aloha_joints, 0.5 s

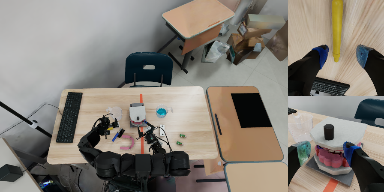R joints 3 5 -33 51 6 1 38, 324 5 115, 87 50 -3, 50 -87 0, 47. L joints -41 -41 68 62 -15 -44 47, 304 269 47, 10 18 -98, -98 -17 -13, 42. Camera -113 7 1295, 49 -2 -87, -2 -100 1
[-0.723, -0.716, 1.180, 1.075, -0.268, -0.772, 0.823, 0.46, 0.057, 0.083, -0.572, 0.897, 0.107, 0.012, 0.660, 0.51]

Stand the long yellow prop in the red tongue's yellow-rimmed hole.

[-0.750, -0.694, 1.225, 1.049, -0.273, -0.748, 0.826, 0.45, 0.059, 0.088, -0.583, 0.897, 0.120, 0.006, 0.661, 0.50]
